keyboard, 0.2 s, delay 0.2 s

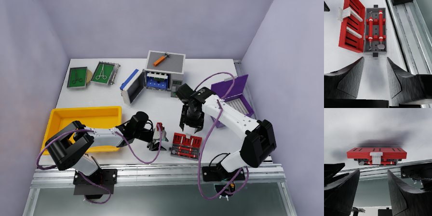R 140 825 355, 0 100 8, 98 1 -20, 52. L 30 882 298, 91 36 -19, -20 1 -98, 44. Camera 956, 1 87 49, 100 -1 0

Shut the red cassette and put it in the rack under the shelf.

L> x1
